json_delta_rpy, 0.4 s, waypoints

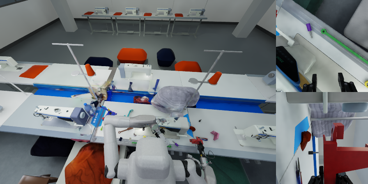R 230 -535 84, 99 -10 -1, 1 0 100, 19. L 261 -135 231, -5 -42 -91, -49 80 -34, 43. Camera -42 72 1210, 64 0 -77, -1 -100 -1

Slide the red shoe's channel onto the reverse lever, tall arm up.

{"right": {"position": {"x": 49.3, "y": 0.4, "z": -1.4}, "grip": 0.10}, "left": {"position": {"x": 0.0, "y": -0.1, "z": 0.0}, "rotation": {"roll": -0.1, "pitch": -0.1, "yaw": 0.0}, "grip": 0.62}}
